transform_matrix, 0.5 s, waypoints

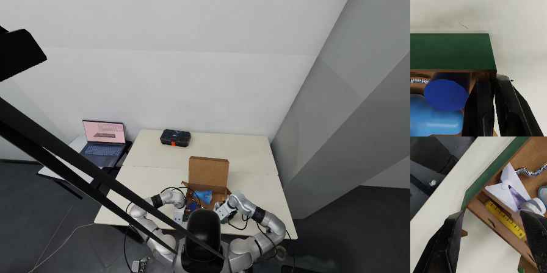R 208 -106 136, -9 26 -96, 75 65 10, 53. L 221 128 92, 0 -1 -100, 6 100 -1, 5. Camera -79 -15 1034, 69 4 -72, 5 -100 0
right matrix: -0.652 0.752 -0.094 0.208 0.714 0.651 0.258 -0.106 0.256 0.101 -0.961 0.136; gripper: 0.053
left matrix: -0.998 0.059 0.004 0.221 0.059 0.998 -0.007 0.128 -0.004 -0.007 -1.000 0.092; gripper: 0.005

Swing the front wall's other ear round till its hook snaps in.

right matrix: -0.857 0.514 -0.018 0.204 0.514 0.858 0.005 -0.122 0.018 -0.005 -1.000 0.128; gripper: 0.054
left matrix: -0.998 0.059 0.003 0.221 0.059 0.998 -0.008 0.128 -0.003 -0.008 -1.000 0.092; gripper: 0.000
